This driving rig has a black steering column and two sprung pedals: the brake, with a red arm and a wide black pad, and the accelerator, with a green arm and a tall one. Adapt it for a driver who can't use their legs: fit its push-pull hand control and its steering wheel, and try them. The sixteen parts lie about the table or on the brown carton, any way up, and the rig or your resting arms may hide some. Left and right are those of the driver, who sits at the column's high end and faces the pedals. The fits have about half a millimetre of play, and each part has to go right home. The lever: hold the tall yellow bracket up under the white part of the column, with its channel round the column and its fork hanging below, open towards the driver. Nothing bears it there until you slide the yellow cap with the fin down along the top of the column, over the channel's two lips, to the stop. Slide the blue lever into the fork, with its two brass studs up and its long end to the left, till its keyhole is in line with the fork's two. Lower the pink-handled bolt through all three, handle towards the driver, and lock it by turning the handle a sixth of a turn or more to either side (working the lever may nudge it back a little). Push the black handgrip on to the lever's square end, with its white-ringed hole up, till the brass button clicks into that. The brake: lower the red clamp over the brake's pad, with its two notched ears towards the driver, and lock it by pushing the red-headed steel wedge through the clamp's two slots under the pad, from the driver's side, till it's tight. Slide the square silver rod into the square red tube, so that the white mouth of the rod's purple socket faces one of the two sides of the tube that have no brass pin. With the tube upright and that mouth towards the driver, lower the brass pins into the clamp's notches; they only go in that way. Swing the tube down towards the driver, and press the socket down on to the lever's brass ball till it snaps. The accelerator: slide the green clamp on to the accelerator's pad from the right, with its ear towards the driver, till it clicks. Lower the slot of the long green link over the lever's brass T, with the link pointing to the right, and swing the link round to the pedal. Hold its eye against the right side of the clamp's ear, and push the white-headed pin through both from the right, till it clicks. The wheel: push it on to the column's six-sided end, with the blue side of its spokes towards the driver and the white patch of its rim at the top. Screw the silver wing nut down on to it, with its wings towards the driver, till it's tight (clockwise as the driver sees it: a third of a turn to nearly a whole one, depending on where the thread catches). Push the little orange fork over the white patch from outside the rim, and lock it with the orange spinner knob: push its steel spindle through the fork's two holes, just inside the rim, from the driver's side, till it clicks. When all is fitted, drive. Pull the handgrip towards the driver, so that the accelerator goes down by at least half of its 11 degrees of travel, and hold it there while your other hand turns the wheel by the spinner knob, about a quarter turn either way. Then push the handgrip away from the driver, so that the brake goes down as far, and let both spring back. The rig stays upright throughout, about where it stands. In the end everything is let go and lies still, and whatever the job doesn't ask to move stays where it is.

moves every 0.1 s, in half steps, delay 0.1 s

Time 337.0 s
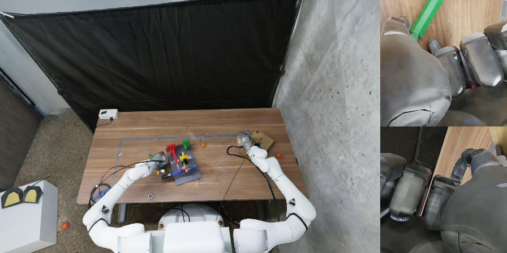C556 R588813441560542568575500434000e615755306 L439846408459586531566504575036e387768301

L494514503
L496512503
L498508500
hold
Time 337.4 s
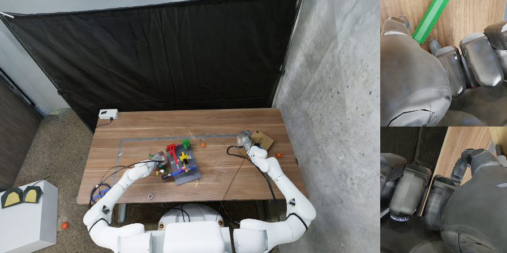C556 R588813441560542568575500434000e615755306 L437848409459586531566504575036e387769301

hold
hold
L502500500500500500463
L502500500500500500463
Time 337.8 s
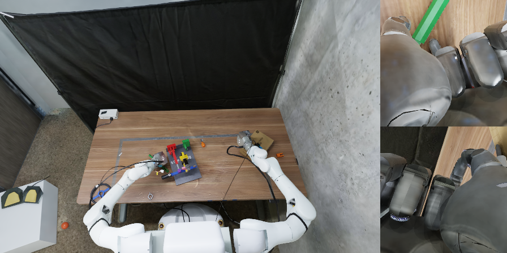C556 R588813441560542568575500434000e615755306 L437848409459586531566504575025e387769301

L502500500500500500489
L500498502500500500490
L500498502502500500490
hold
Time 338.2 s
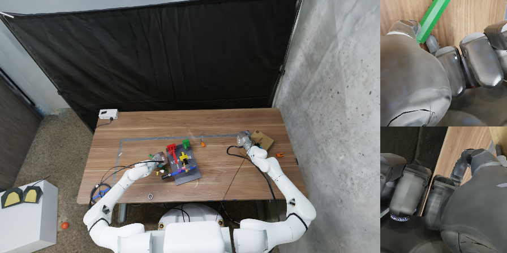C556 R588813441560542568575500434000e615755306 L438848409459586531566504575013e387769301

hold
hold
hold
R501470496500500500540 L500486500
R500440490500500502540 L500472500
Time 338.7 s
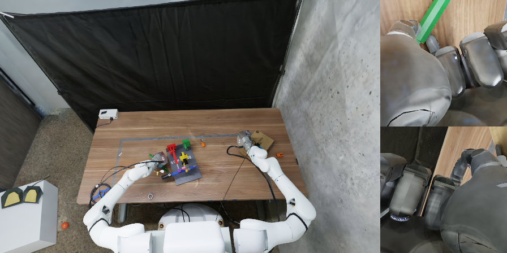C556 R588813440560542568575500434007e615755305 L438848409459586531566504575013e387768301

R504424491502500500527 L500466502
R505414485502500500505 L501446504
R504404479 L501428504
R506414464 L499444508
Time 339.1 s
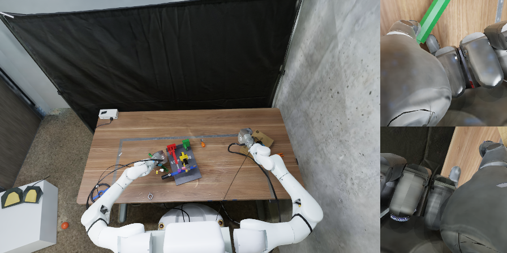C556 R588799437559544568575501434038e618747303 L438841408459586530566505575013e385766301

R502438447e522432451 L499474508
R502474457e512462463
R500524469
R503560471
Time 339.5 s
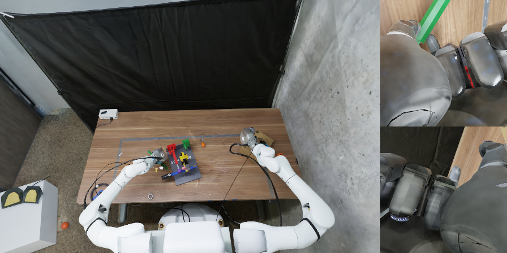C556 R588789430559542568575502434038e622737296 L438836409459585532566504575013e384764301

R500568469
R501572473
R501570482e495556483
R501572484e492568481
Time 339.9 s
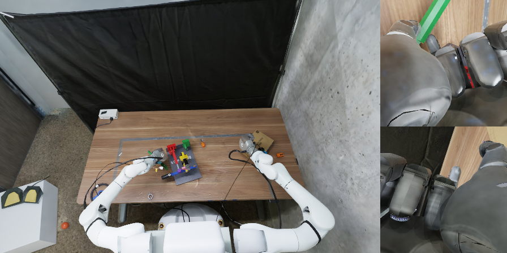C556 R588801425560542569575501434038e622739293 L438836409459586532566504575013e384764301

R502548487
R505534493
R503528495
R503534493e489550486
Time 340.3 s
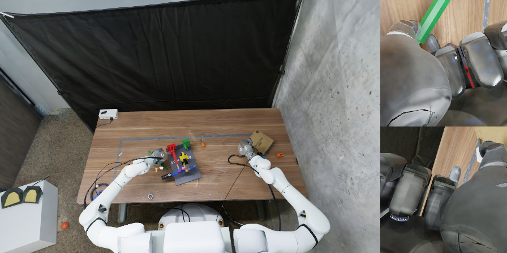C556 R587810423559542568575501434038e620748291 L438836409459586532566504575013e384764301

R501530494e487554484
R503522495
R504514499
R504516499502502498500
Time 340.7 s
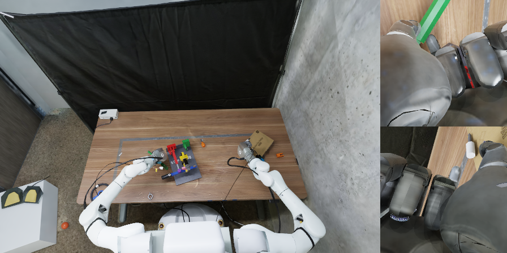C556 R587815422559543568575501434038e619756289 L438836409459586532566504575013e384764301

R502516498e490530490
R502516498e490530490
R504512499
R506506501
